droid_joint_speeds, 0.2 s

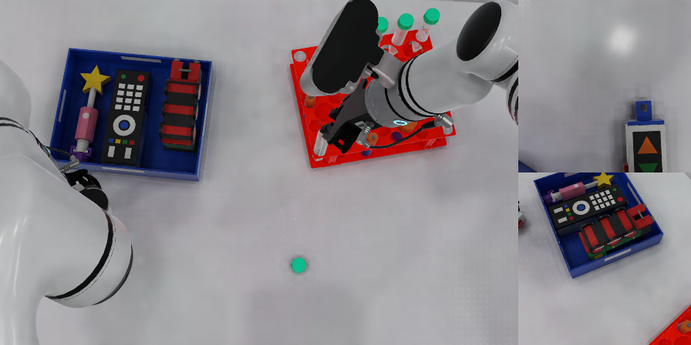R joints 112 88 -57 60 44 42 -80, 446 -61 173, 17 30 -94, 87 -49 0, 16. L joints -97 -108 105 -60 101 60 11, 368 283 71, -1 0 -100, -48 88 1, 56. Camera 172 31 932, 27 0 -96, 0 -100 0

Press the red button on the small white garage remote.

[0.00, 0.00, 0.00, 0.00, 0.00, 0.00, 0.00, 0.75, 0.01, 0.00, -0.01, 0.01, 0.01, 0.00, -0.01, 0.11]
